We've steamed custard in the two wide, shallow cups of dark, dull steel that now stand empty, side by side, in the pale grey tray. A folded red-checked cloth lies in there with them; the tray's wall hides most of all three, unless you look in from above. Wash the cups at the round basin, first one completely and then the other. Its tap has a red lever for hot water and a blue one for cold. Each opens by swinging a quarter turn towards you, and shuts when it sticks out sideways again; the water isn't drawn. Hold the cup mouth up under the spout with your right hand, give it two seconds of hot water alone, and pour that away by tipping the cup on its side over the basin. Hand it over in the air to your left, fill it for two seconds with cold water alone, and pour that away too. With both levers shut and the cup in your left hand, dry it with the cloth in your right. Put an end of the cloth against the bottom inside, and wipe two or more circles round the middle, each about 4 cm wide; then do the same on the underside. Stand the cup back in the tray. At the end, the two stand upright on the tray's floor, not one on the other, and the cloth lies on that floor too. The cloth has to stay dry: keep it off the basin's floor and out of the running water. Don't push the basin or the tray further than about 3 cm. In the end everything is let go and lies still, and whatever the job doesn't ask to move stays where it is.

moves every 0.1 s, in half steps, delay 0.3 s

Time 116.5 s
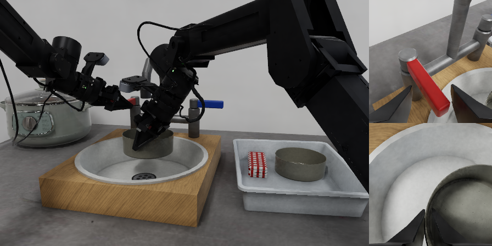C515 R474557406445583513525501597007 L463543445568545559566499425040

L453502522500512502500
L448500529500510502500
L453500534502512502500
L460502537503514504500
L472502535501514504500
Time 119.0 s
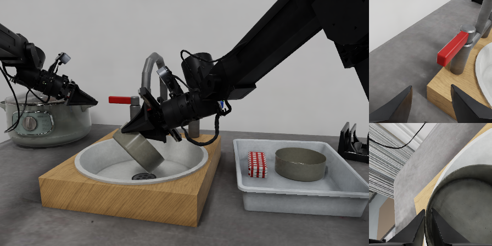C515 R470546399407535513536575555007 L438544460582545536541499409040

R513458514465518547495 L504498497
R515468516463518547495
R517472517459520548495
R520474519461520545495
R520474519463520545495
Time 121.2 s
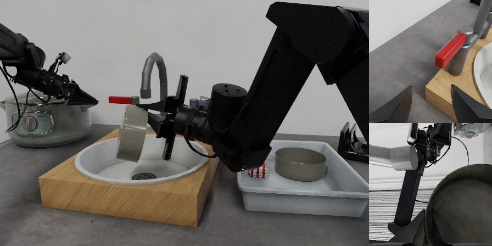C515 R476535405409482538478598495007 L439543460582544536540499409040

R514498465541488452495 L529476422500514510494
R516506465540486450495 L536472402500518514500
R516510463538484451495 L544472389499520516500
R518512462539484453495 L549474384499520516500
R518514462539482455495 L555474383499522518500
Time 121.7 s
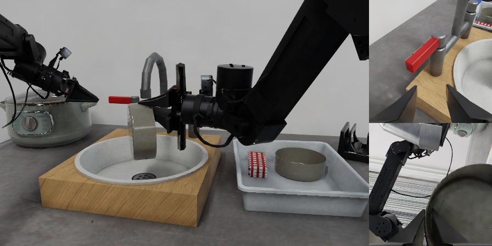C515 R478532399405499530505598517006 L443539449583547530534499406030

R520514462539480455495 L558474387499522518500
R523514459539478453495 L564476389497524519500
R525516457539478453495 L569478393497524521500
R529518456541476452495 L581480403496524521500
R531520454540472450495 L588482412496524521500
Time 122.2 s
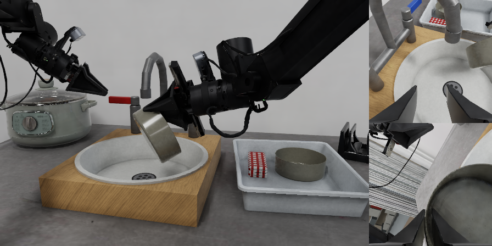C515 R482534391406527521534582546006 L457530421581557514516501401030

R535522453540470448495 L602488432496522521500
R537522453540470448495 L611490448497520521500
R541522452538468449495 L618502465497518519500
R543520454538466449495 L619518473495516519500
R542518460535468453495 L602534491496510515500
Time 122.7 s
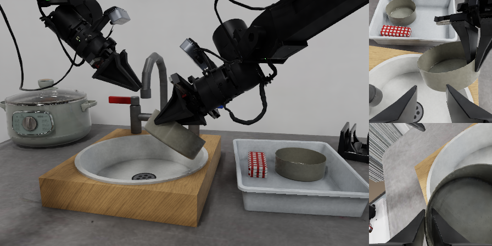C515 R489538382418556516547547575006 L481525399573568495493501400030

R541518465529470456495 L585544501498506511500
R534512472522476466495 L555540515501500506500
R528508477516480475495 L538534518
R516500485508488488495 L517516515
R508500490503494495495 L506506511
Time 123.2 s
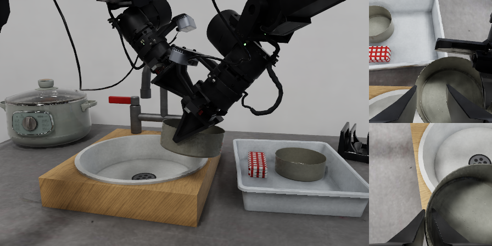C515 R497543374440578517537509592006 L506530394564575484479497402030

R503498491 L501502508
R501496492 L501502508
R501496492 L501502508
R501496494 L499502506
R501496494 L499504506
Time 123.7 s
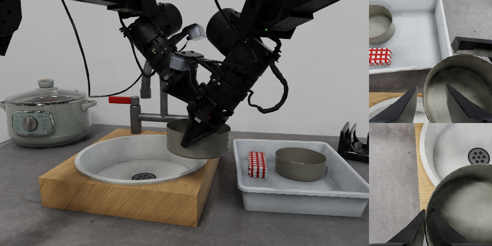C515 R500544372445582518532500595006 L509533395564575485480497402030

R499494494 L501504506
R499494494 L499504506
R501496494 L499504506
R501494494 L499504506
R501494494 L499504506
R501496494 L499504506
R501496494 L499504506
R501494496 L499502506
R501494496 L499502504
R501494494 L499504504
R501494496 L501504504
R501494496 L501504504
R501494494 L499502504
R501494494 L499502504
R501494496 L499504504
R501494496 L499504504
R501494494 L499502504
R501494496 L499502504
R501494496 L505520505
R501494496 L509538507
R501494494 L511548506
R501494494 L514546508
R499496496 L510542508
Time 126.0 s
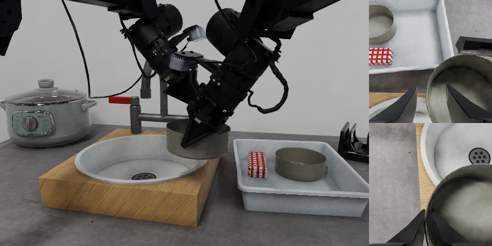C515 R500544372445582518531500595006 L510535396564575485480498402030

R499496496 L507538507
R499496496 L503524506
R499496496 L503510506
R499498496 L501504506500500500470
R501498496 L501504504500500502470
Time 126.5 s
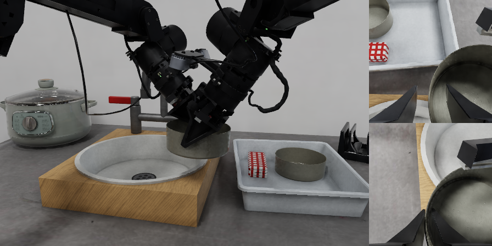C515 R500544372445582518531500595006 L512544396564575485480498402030

R499496492 L498504511502498502484
R499498492 L495502509502500502487
R500498490 L495502509502502500488
R500498490 L495502507502502500489
R500500490496496501519 L495502507
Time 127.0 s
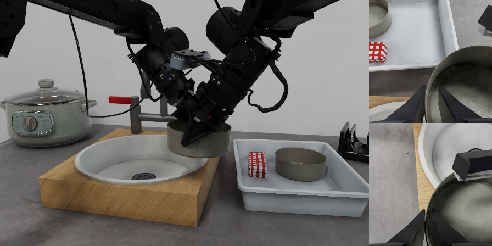C515 R500543372446582520532499595007 L513545395564575485481496402012

R500500490496496501519 L495502507
R504502489496498499513 L495502507502502500491
R503502491 L498500502502500500491
R507488491 L500500502500500500491
R510472490
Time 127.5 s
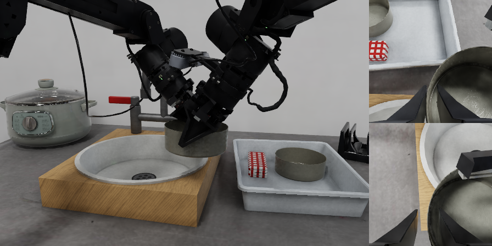C515 R500543372445581519531499595023 L512545396564576485480497402010

R518456489
R526450485
R543442505499504506500 L491498497502492498491
R558434529502508512500 L481500493504486497491
R556454578508516523500 L460498491507470495491
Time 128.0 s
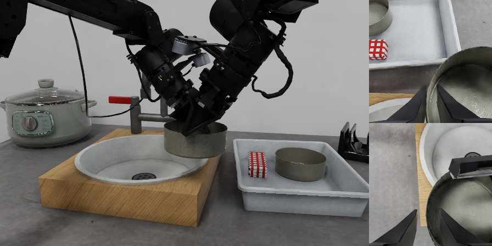C515 R502537372445581520531498595024 L512546396563576485480497402010

R545480610513520530500 L448496493508460490491
R539504633516524534517 L431498500510446490491
R536508640519526537517 L422500507512438488491
R542516637519526539510 L411502527510430490491
R547522632521526539500 L407500547508428490491
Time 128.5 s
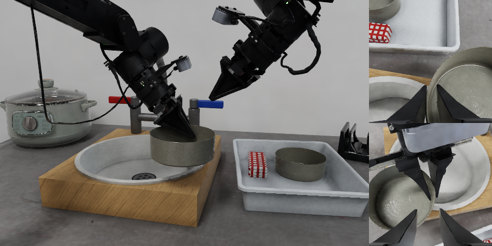C515 R514527390438570534544495590027 L502547392566575499499500400010

R553530619521524537500 L408504581503434493491
R556536610520524535500 L411508605499440496491
R542538600518520531500 L424516623496450499491
R527540597515518528500 L435520631494458501491
R502526571509510519500 L458522621496470501491
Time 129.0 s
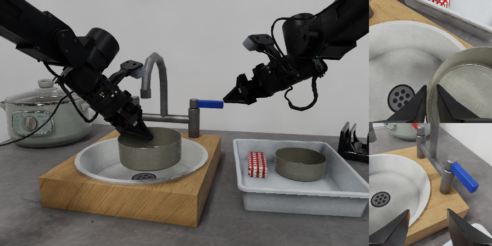C515 R527534421432544559564496577040 L480550400560572535548503412010

R488514551504506511500 L472528606498478500491
R488504526501502506500 L491522575500488500491
R493506509 L499516555502492500491
R500510500 L503502530504496499491
R500508500 L501496516506496499491
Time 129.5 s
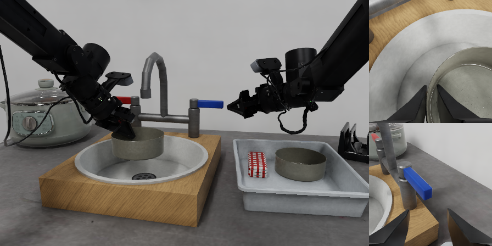C515 R530541439434528569572500569040 L468559426547576544569499428010

R500510500 L500490510506498499491
R500510500 L500492510
R500510500 L499494508
R500510500 L499492508
R500510500 L499492508
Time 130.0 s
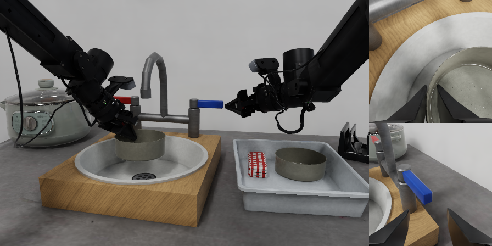C515 R530540439434528569572500569040 L469561430546576545571499429010

R502506498 L499492508
R502504498 L499492508
L499494508
L499494506
L499494504
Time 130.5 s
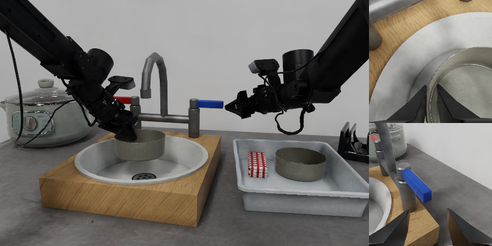C515 R530541440434528569572501569040 L469561430546576545571499429010

L499496504
L499496504
L499496504
L498496502
L498496502
L499498504
L498496502
L499496504
L499496504
L498496502
L498498502
L498498502
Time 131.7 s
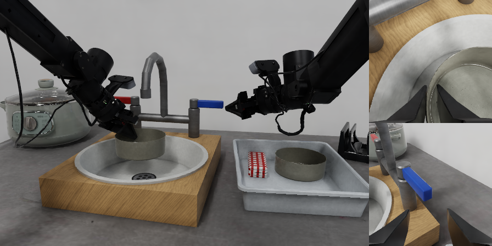C515 R530542439434528569572501569040 L469560431547576546571499429010

L499496504
R486498511 L498496502
R473498521 L498498502
R462500529 L498498502
R462504529 L498496502
R468504526 L498496502
R473502523 L498498502
R473502509 L498498502
R471504497500504500500 L498496502
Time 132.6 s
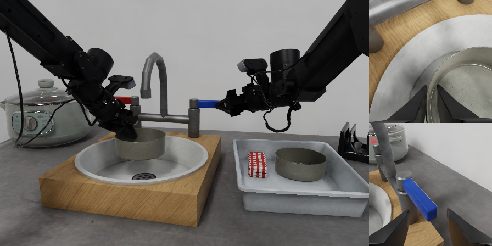C515 R524541444433528569572501570040 L469560431547576546571499429010

R473504484500508500500 L498496502
R480496477502514500500 L498498502
R472490466502514502500 L498498502
R465488459502514502500 L498496502
R454488459504516501500 L498496502
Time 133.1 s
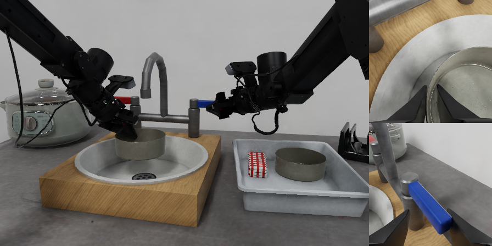C515 R519543444436530571575502566041 L469560431547576546571499429010

R448488460504516501500 L498498502
R448486466505516503500 L498498502
R451486474505518503500 L498496502
R454486482505518503500 L498496502
R453486484503516504500 L498498502
